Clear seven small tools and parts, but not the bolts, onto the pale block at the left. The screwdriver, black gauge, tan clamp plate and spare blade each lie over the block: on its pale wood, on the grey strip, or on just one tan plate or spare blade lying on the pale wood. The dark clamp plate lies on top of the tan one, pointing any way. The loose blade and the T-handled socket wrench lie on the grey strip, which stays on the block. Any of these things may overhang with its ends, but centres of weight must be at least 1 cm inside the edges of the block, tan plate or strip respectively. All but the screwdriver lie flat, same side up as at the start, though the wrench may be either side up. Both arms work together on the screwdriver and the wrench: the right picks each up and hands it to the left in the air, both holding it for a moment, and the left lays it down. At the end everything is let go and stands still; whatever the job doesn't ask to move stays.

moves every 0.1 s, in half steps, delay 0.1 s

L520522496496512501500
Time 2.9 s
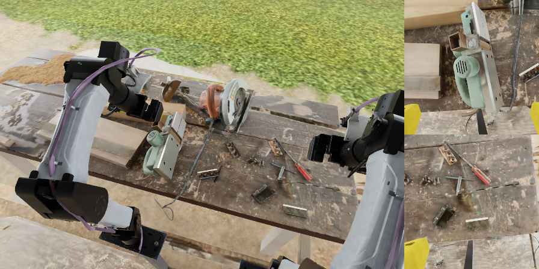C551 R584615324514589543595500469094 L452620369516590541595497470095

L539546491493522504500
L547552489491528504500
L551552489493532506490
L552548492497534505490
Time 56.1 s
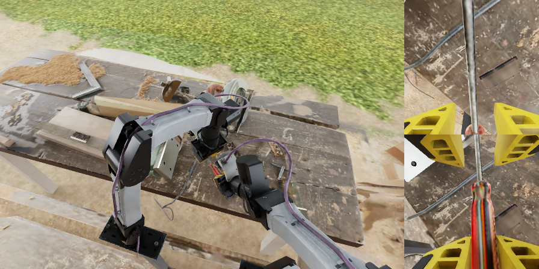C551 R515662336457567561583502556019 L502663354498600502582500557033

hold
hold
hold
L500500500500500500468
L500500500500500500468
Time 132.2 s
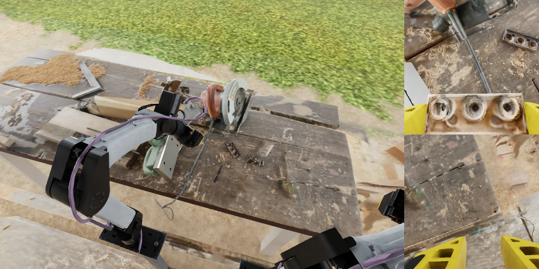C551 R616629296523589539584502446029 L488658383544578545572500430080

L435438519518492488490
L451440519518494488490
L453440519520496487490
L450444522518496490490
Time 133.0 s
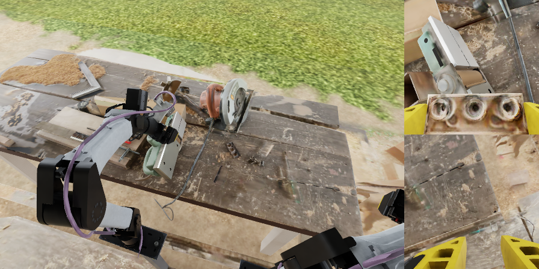C551 R616629296523589539584502446029 L464655383537578550581498442080

L432454536523494491490
L447454537523496493490
L450462540521498495490
L447468545521500495490
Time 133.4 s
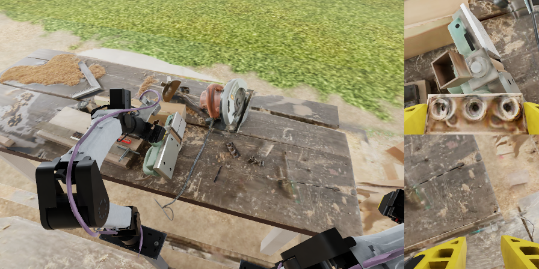C551 R616629296523589539584502446029 L452655384534578553585498448080

L430474553521496495490
L444468554522498497490
L446464559526498498490
L439462565529496500490
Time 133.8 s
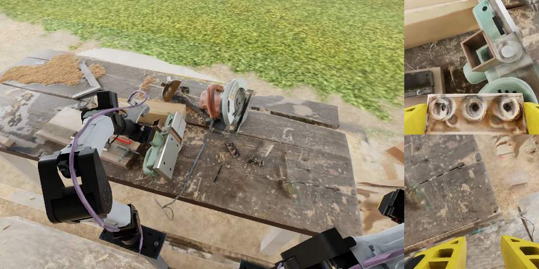C551 R616629296523589539584502446029 L442659385532579552588495453080

L420468573529492500490
L436460572529496502490
L435456576531496503490
L432456579533496503490
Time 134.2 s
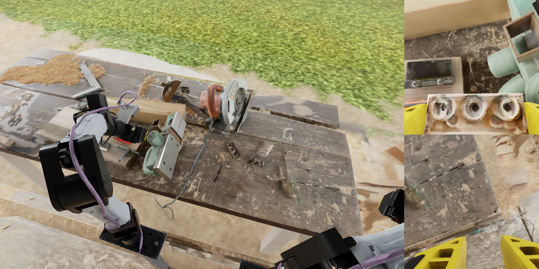C551 R616629296523589539584502446029 L432663388529580553591494459080

L416464583533492503490
L431462575531494503490
L431462577532496505490
L428462580532496505490
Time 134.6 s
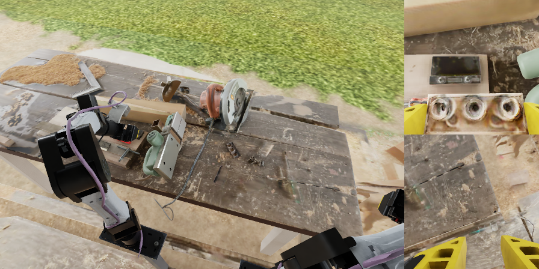C551 R616629296523589539584502446029 L421667392526579555594493466080

L413466585532492507490
L425466576530494507490
L425468576530494507490
L420468580530492507490
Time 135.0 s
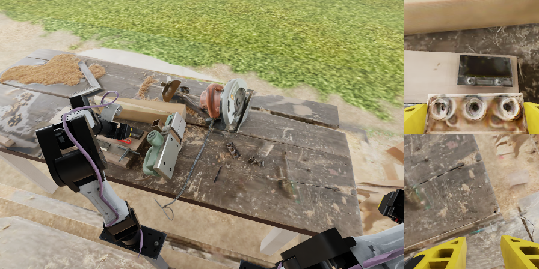C551 R616629296523589539584502446029 L412671396523579557595494471080

L406474585530490507490
L421470575528492508490
L421474575528492508490
L419476578528492508490
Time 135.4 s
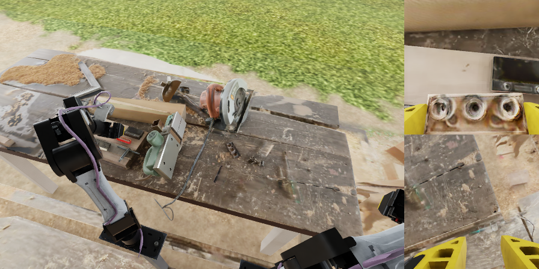C551 R616629296523589539584502446029 L401676402519579559597494477080

L406484583527488510490
L418480574526490508490
L420486571526488508490
L420488573525488511490
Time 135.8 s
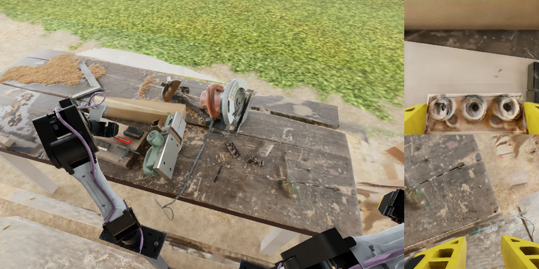C551 R616629296523589539584502446029 L393681406516578560598494481080

L417490576525486511490
L424486571525488511490
L435482564525490511490
L442480560525492511490
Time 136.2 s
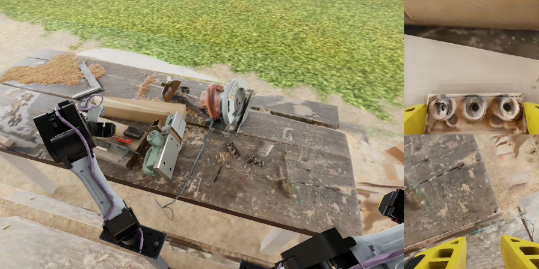C551 R616629296523589539584502446029 L386686411513578562599495486080

L447486555523492509490
L452490550521492510490
L457486545518494508490
L462490541516494509490
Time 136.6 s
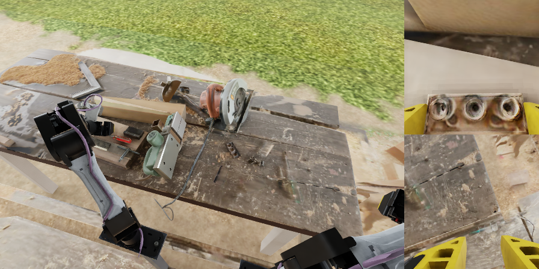C551 R616629296523589539584502446029 L382687414510576564599497489080

L466496539516496507490
L467500536513496505490
L469506536513496505490
L472504531511496504490
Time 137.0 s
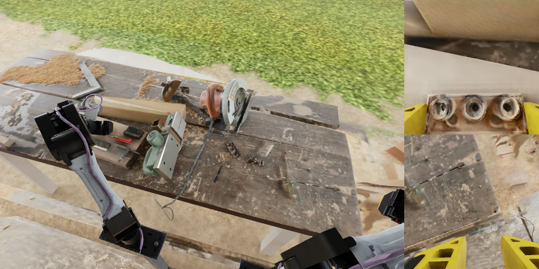C551 R616629296523589539584502446029 L380688417508574566599499489080

L477504526511496502490
L479504523509496502490
L479504523509496502490
L479504523507496503490
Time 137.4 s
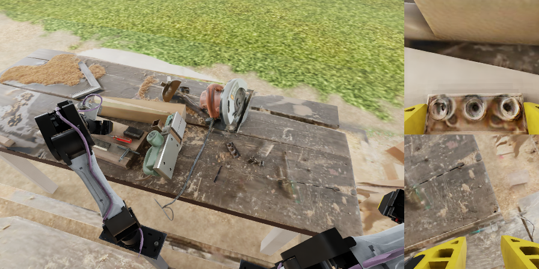C551 R616629296523589539584502446029 L380688417508574567599499489080

L479504523507498503490
L482504519507498503490
L485504514505498503490
L488504509
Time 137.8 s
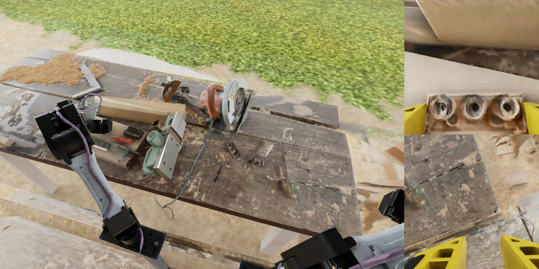C551 R616629296523589539584502446029 L379688419508572569599499490080

L491504506
L495504503
L496504501
L496504501
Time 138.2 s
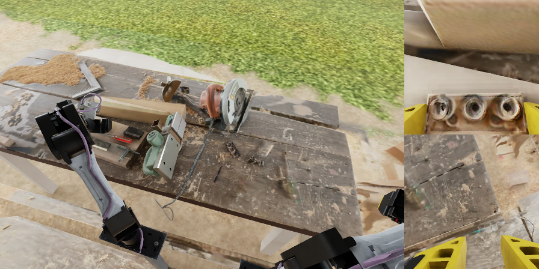C551 R616629296523589539584502446029 L378688420507571570600499490080

L498504498
L498504498
L498504498
L498504498
L498504498
L498504498
L498504498
L500504498
L498504498498500502516
L498504498498500502516
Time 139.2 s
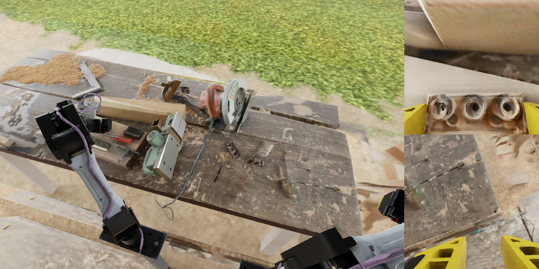C551 R616629296523589539584502446029 L378688420507571570600500490080

L498504498498500502515
L507504496
L507504496
L507504494
L505504495
L505504495
L505504495
L505504495
L503504495
L503504495
L503504493
L503504495
L503504495
L503504495
L503502495
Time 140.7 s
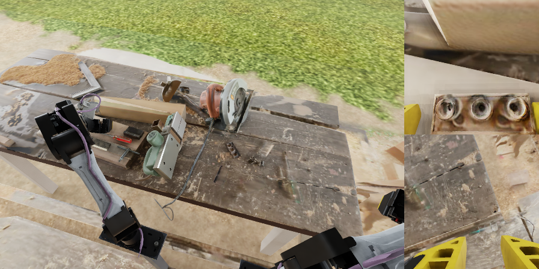C551 R616629296523589539584502446029 L377687421505571571600502491094

L503502497
L503502497
L502502498
L501502496
L501502496
L502502498
L503502497
L503502497
L502502498
L501470487
L501438477
L519406467498496498500
L536372467502494498500
L563348482510490500491
